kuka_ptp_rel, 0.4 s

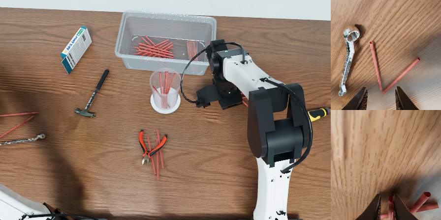R joints 15 130 94 -56 17 -90, 415 -196 14, 5 -28 -96, 97 24 -2, 14. L joints 50 121 95 -68 16 -73, 273 529 79, 19 -22 -96, 81 58 3, 27. Camera 1 -2 858, 40 1 -91, 4 -100 0

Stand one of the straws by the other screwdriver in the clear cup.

R: GRIP(14.0)
L: PTP_REL {A1 -0.05, A2 0.12, A3 -2.57, A4 0.09, A5 -0.05, A6 -0.07}
L: GRIP(26.8)
